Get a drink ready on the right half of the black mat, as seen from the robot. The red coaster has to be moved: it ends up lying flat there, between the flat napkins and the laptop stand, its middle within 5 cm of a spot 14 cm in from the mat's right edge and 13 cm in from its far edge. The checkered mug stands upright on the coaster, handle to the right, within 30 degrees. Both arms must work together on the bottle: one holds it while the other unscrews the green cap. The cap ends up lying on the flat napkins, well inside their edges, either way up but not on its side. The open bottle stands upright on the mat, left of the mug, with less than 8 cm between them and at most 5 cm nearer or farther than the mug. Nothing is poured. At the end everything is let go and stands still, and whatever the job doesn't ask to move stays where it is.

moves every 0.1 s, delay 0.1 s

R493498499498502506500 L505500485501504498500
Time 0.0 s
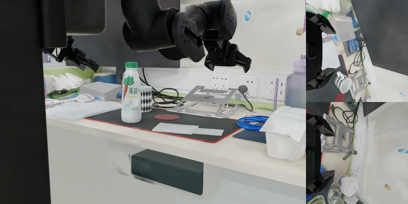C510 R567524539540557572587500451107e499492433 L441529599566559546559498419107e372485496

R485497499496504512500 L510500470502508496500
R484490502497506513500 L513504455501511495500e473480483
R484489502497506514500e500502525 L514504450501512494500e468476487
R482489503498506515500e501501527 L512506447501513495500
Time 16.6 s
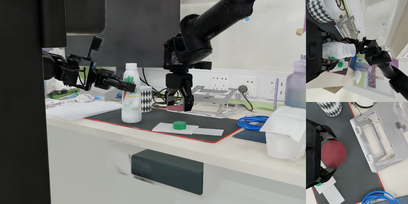C510 R524557530500600500551500414088e555459463 L487535526597526496495500400057e366481496

R537517467500512500490e504503465
R520521479499507500490e497510481
R505523490499503501490
R497517498
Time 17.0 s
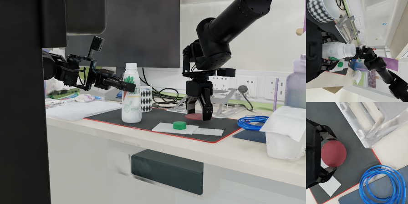C510 R536563520500600500539500408088e557459452 L487535526597526496495500400057e366481496

R499513498
R499508498
R498504498
R499502499
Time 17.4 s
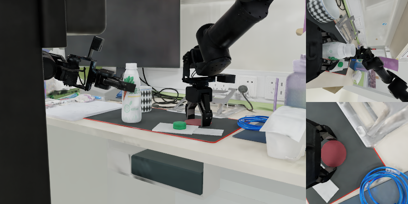C510 R536566520500600500539500408088e556461453 L487535526597526496495500400057e366481496

R499502499
R499502499
R499502499
R499501498
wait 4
R499501499499500500514
R500501499499500500513
R500501499500500500511
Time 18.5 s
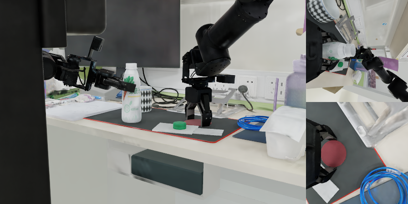C510 R536567519500600500539500408092e555461453 L487535526597526496495500400057e366481496

R501499502
R501498502
R501499502
R501499502
R501484502
R500469503
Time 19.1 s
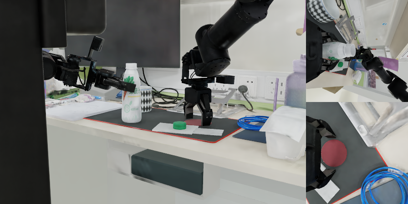C510 R535566519500600500539500408100e556461453 L487535526597526496495500400057e366481496

R487458519501502500500
R474454532501504500500
R462454541501503501506
R460457543501503501506
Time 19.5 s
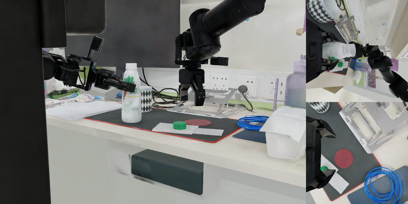C510 R529550526500600498534498406100e556459455 L487535526597526496495500400057e366481496

R456466548502504500506e482510539
R453473550502504500500e476511545
R449485550501503501500
R451494551501503501500
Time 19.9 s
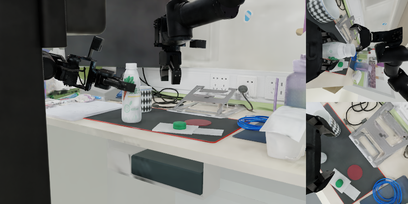C510 R512538545501600499528499404106e549462471 L487535526597526496495500400057e366481496

R451499551501503501500
R451500550500503500500
R461499539500503500500e462492542
R471498529e472489532
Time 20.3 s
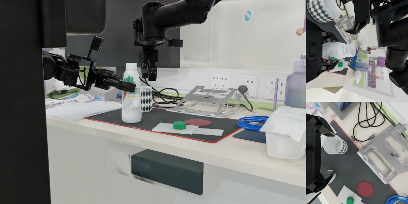C510 R493538564499600499523499403106e533464490 L487535526597526496495500400057e366481496

R490498516
R496499506
hold
hold
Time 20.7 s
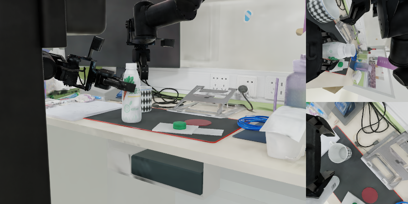C510 R488538569500600500522500402106e527462496 L487535526597526496495500400057e366481496

hold
R500509501
R500518502
R500524499499500500496
R498524498
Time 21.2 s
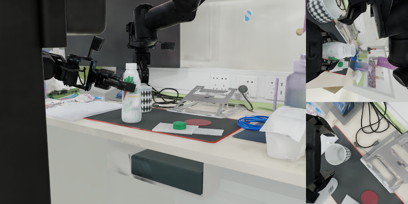C510 R489542570500600500522500403106e525463497 L487535526597526496495500400057e366481496

R498520498499500500491
R498517498500500500493
R499510498500500500460
R499504497499500500460e500498502
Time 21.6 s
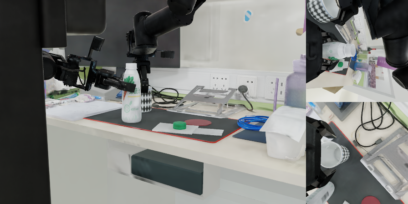C510 R489549570500600500522500403089e522464497 L487535526597526496495500400057e366481496

R499501499500500500460e501497502
R500500500500500500460
R500500500500500500460
R500500500500500500460
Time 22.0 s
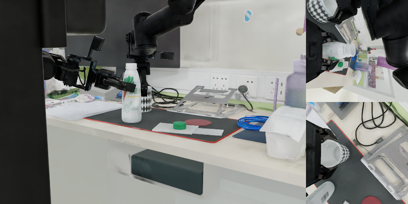C510 R488550570500600500522500403079e522464497 L487535526597526496495500400057e366481496

R500493500
R500485500
R501481502
R501481503
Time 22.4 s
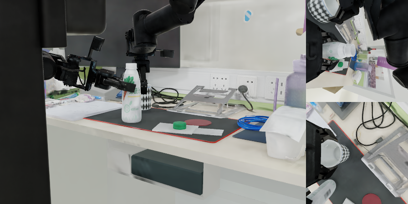C510 R488547569500600499522499403079e523464497 L487535526597526496495500400057e366481496

R501488502
R501494502
R501498502
R501498502
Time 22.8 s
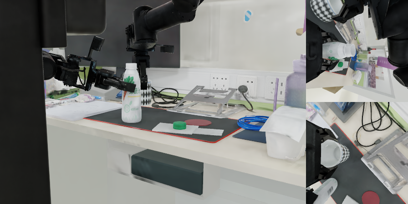C510 R488543569500600499522499403079e525462497 L487535526597526496495500400057e366481496

R500498502
R500498501
hold
hold
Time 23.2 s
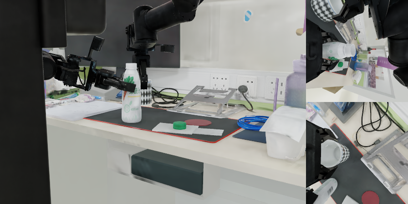C510 R488543570500600500522500403079e526462497 L487535526597526496495500400057e366481496

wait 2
R508499492500491500490
R515497483500481500490
R525498478500474499490
R527499477501469499490
R528499477501468499490
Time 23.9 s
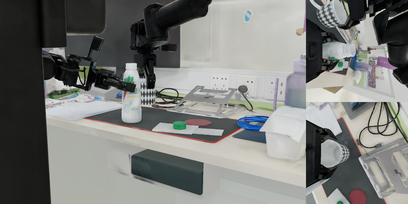C510 R493542563499600500551500414079e535459493 L487535526597526496495500400057e366481496

R528499477500469499490
R527499478500468499490
R527499478500468499490
R528499478500469499490
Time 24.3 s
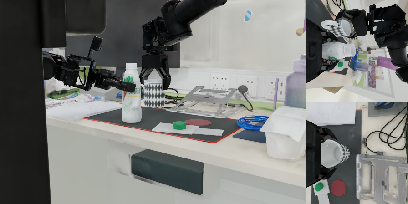C510 R503542553499600500586501448079e545451490 L487535526597526496495500400057e366481496

R528499478500469499490
R527499478500469499490e510488495
R526498478500469499490e510491494
R521499479499469500490
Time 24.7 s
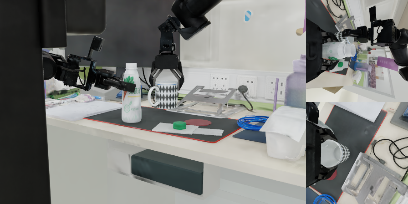C510 R514542542500600500600500500079e550443489 L487535526597526496495500400057e366481496

R519499480499468500490
R518498481500468500490
R518498480500468499490
R517499480499469499490
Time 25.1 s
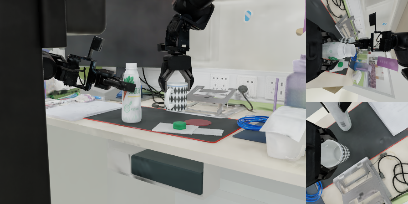C510 R521542536500600501591500541079e553439487 L487535526597526496495500400057e366481496

R517500480499468500490
R518499480499468500490e513481487
R519499478499468499490e513480486
R517500478499469499490
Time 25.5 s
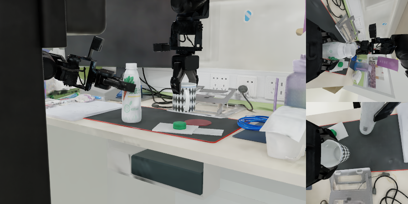C510 R528542530500600501562500579079e558431483 L487535526597526496495500400057e366481496

R519500477499468499490
R520501480499468499490
R520503480499470499490
R514511486499476499490
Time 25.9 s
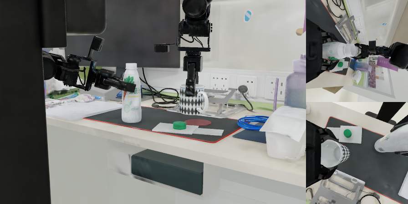C510 R533542523499600501518499598079e561422480 L487535526597526496495500400057e366481496

R510519490498483498490
R505518495499491499490e498511502
R502514495e500512498
R501508495
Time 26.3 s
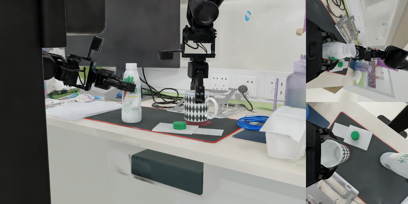C510 R536547521500600501496499600079e561421480 L487535526597526496495500400057e366481496

R500503497
R501501498
R501501499
R501501499
R501501498
R501501499
R500501499
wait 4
R500500500500500500522
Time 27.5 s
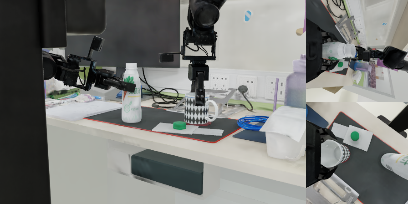C510 R536549520500600500497500600079e561423480 L487535526597526496495500400057e366481496

R500500500500500500522
R500500500500500500520
R500500499500500500507
hold
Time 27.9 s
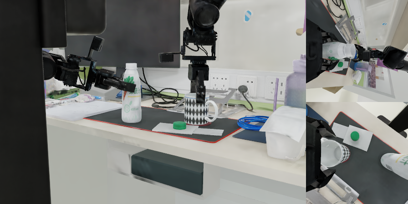C510 R536549520500600500497500600100e561422480 L487535526597526496495500400057e366481496

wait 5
R501485501
R500470501
R506465494500510499500 L506491502
R510468485500519499500 L513483504e498501510
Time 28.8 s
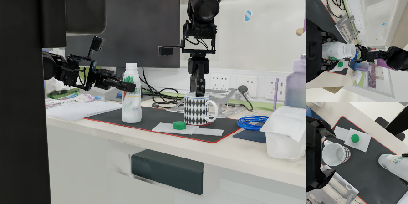C510 R536542518500600499500501600100e563418477 L487535526596526496495500400057e366481496

R512478477501526500500 L530481509e511510516
R514485473502531500500 L546481512
R514490469501532501500e513512451 L558484516501500497490
R512491468500532501500e510515450 L561488517
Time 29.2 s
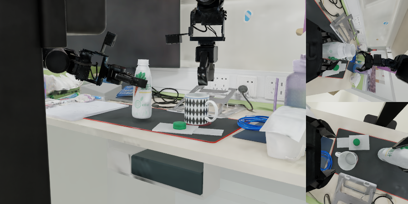C510 R543533507501600500543500590100e568416461 L501531530596529496496500400057e374486502

R509493473500527501500 L557490516e542519531
R507495480501521501500 L552491515e538514536
R503498490501511501500 L533500509501502498490
R500500497 L518507504
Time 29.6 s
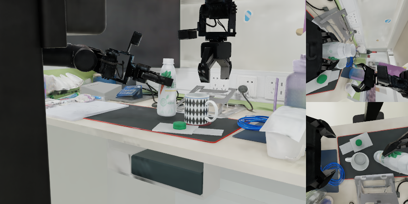C510 R547531498501600500568500574100e570420448 L518531536596528496496500400057e387492510

L507509500
L505503499e500500517
L503499499e498499517
L501499499
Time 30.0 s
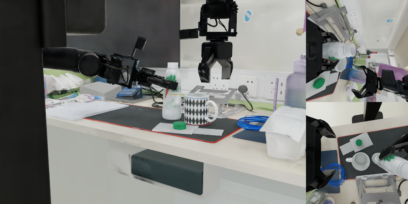C510 R547531498500600500569500573100e570420447 L521535536596526496496499400057e390493514

hold
hold
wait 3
L501499500500500500530
L501499500500500500530
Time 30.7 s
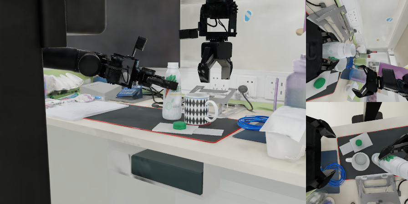C510 R546531498500600500568500573100e570420447 L521535536596527495495500400059e390492516

L501499500500500499526
L501497500501500499509
L501498499
L501497499
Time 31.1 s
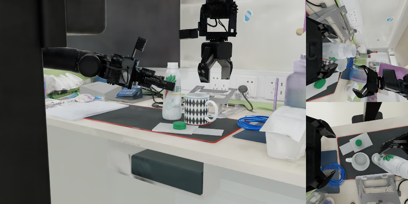C510 R546531498500600500568500573100e570420447 L521535536596527495495500400086e390493516

hold
hold
L485496501
L471493501
